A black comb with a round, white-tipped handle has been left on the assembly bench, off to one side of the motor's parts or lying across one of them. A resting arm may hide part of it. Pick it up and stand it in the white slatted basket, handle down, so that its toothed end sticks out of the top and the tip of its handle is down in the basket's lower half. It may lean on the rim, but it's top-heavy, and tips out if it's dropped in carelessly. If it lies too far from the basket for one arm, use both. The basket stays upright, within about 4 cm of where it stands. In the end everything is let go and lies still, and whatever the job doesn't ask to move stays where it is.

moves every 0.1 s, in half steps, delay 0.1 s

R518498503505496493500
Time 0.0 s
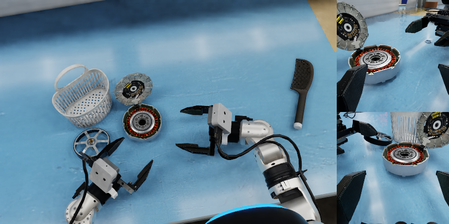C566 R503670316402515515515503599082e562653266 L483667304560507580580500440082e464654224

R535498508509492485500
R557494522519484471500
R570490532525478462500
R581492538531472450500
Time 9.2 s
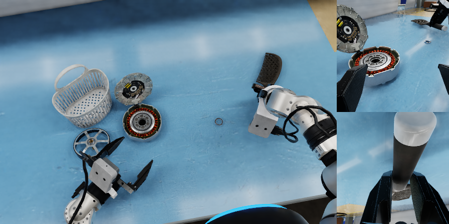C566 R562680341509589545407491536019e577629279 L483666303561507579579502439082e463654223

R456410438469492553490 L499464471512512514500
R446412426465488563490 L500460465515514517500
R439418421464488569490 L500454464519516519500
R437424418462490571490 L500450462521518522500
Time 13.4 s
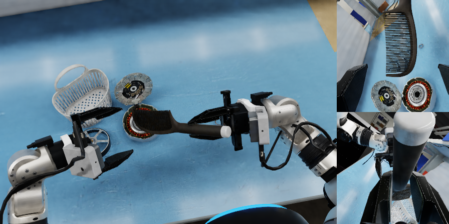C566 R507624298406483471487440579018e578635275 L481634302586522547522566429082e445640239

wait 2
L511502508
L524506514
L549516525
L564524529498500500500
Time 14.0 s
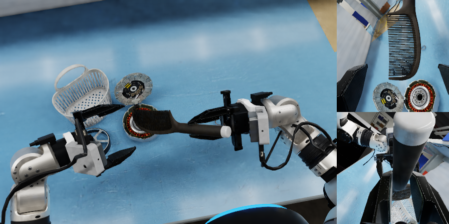C566 R507624298406483471487440579018e578635275 L484633303586520547523567429082e446640240

L562524529
L554524526496500501500
L541520519
L534516514
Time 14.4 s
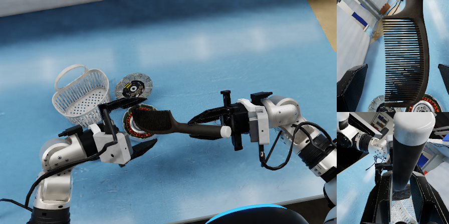C566 R507624298406483471487440579018e578635275 L493636308586520547524565428082e449643244

L519510507
L511506504
L506502501500502502460
L506502501500502500460
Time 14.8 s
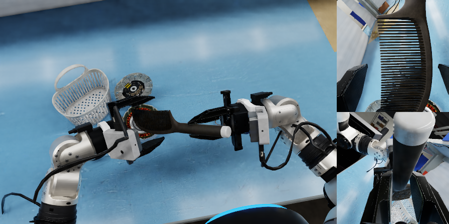C566 R507624298406483471487440579018e578635275 L496638309586521547524565428075e450643246

L506502501500502500460
L504502501500500500460
L504502501502500500460
L504500501502500500460
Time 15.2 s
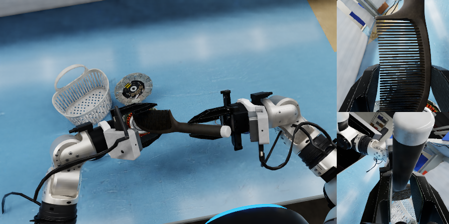C566 R507624298406483472487440579018e578635275 L496638309586521546523565428053e450643246

R500500498502498500527 L504502501
R500500500502500500527 L504502501
R502500502500500500520 L504502501
L504502501
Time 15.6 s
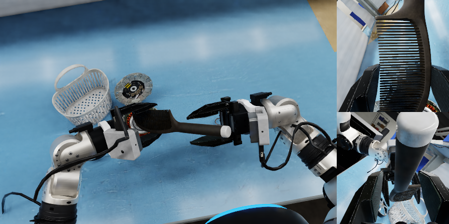C566 R506624297406483470487440579042e578635275 L496638309586521547523565428053e450643246

L504502501
hold
hold
R521502508
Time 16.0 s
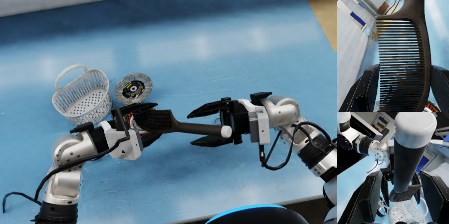C566 R507624297406482471487440579043e578635275 L496638310586521547523565428053e451643246

R542506513
R576506519 L483498503499496506490
R597506525 L464496506498492512490
R588502521 L431492513496484524490
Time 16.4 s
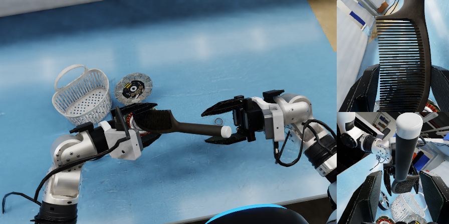C566 R515625299406483470485440579043e580634274 L495638310585523547523566428053e450642246

R566500517 L408484517495478532490
R535500508 L387480521493468543490
R517500505 L376480524492462549490
R506500503 L372480525493458556490
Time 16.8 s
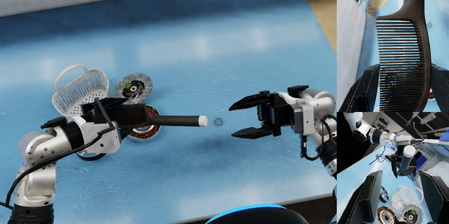C566 R525625302406482470486440579043e582634273 L479637312571543557517567428053e444635245

R504502503 L374480523493458556490
L377482522491456555490
L377486520491456555490
L377488518490456557490
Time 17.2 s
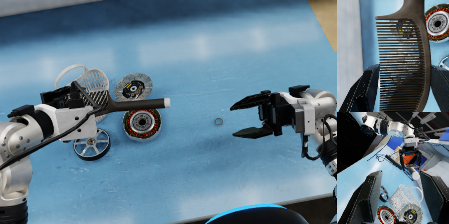C566 R526626302406482470487440579043e582633273 L459634317537564567510569428053e439624245

Re506488503 L376490515490456557490
Re506486503 L376492515490456557490
L374494513488454557490
L383496510489458553490
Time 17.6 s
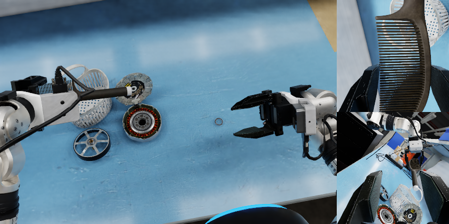C566 R526626302406482470487440579043e582632273 L440632321497573568502568427053e439617248

L391498506492462547490
L416502504494472534490
L435498503498480524490
L459494501500488512490
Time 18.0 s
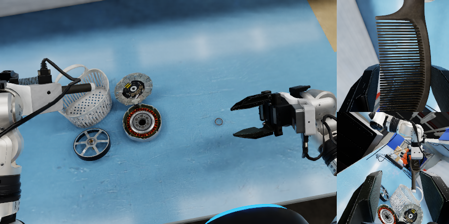C566 R526626302406482471487440579043e582632273 L424633323466572561499564423053e440615252

L478492498501492506490
L488492498
L492490499
L492490499
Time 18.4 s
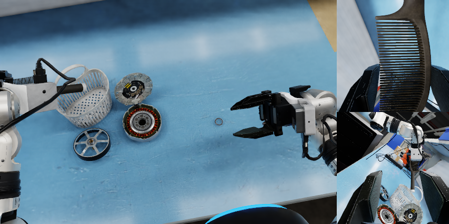C566 R526626302406482471487440579043e582632273 L421634323462571559499563422053e440614253

L492490499
L492490499
L492490499
L492490499
L494490499
L494492499
L494492499
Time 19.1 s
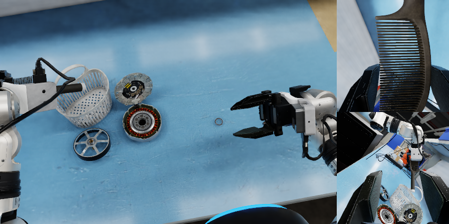C566 R526626302406482471487440579043e582632273 L421633323461571559499563423053e440614253

L496494499
L496494499
L496494499
L496494499
L496494499
L496494499
L496494499
L498496500
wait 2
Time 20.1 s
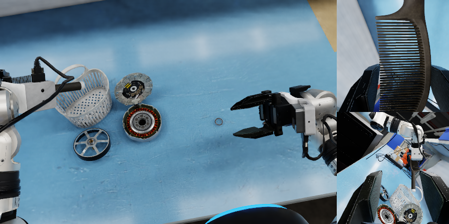C566 R526626302406482471487440579043e582632273 L420633323461571559499564423053e440614253

hold
L507510495497498504490
L516520491497496506490
L535548498492494513490
L550572506489492516490
L551580513489492516490
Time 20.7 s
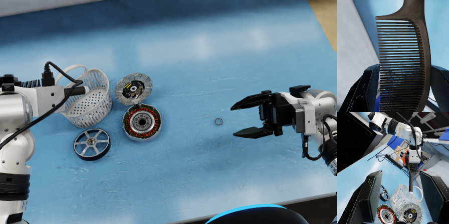C566 R526626302406482471487440579043e582632273 L424638322456571556499562421053e441617253

L540574513489490516490
L529556511492492513490
L517542509494494511490
L509528508497496508490
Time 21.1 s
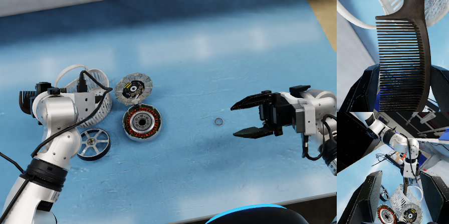C566 R526626302406482471487440579043e582632273 L432650325449570550498557418053e445624259

L513526508
L507516505
L504508503
L502504502
